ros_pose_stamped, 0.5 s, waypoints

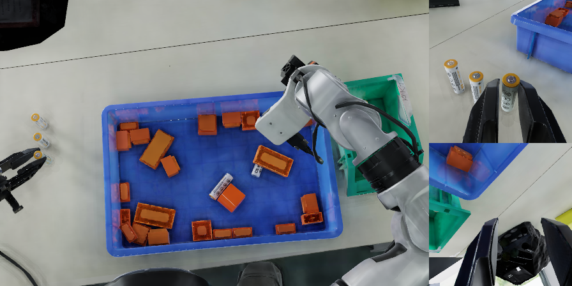R 370 -197 152, 50 -1 -87, 61 71 35, 36. L 310 225 60, 55 -79 -28, -81 -58 2, 13. Camera 75 -42 932, 26 -2 -97, -9 -100 0
right_pose: {position: {x: 0.3702, y: -0.1971, z: 0.1524}, orientation: {x: 0.369, y: 0.893, z: 0.095, w: 0.240}}
right_gripper: {position: 0.0358}
left_pose: {position: {x: 0.3100, y: 0.2252, z: 0.0604}, orientation: {x: 0.712, y: -0.361, z: 0.532, w: 0.281}}
left_gripper: {position: 0.0133}

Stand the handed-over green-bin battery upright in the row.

right_pose: {position: {x: 0.3588, y: -0.2625, z: 0.1292}, orientation: {x: 0.495, y: 0.846, z: 0.092, w: 0.175}}
right_gripper: {position: 0.0365}
left_pose: {position: {x: 0.3070, y: 0.2312, z: 0.0444}, orientation: {x: 0.722, y: -0.362, z: 0.522, w: 0.273}}
left_gripper: {position: 0.0000}
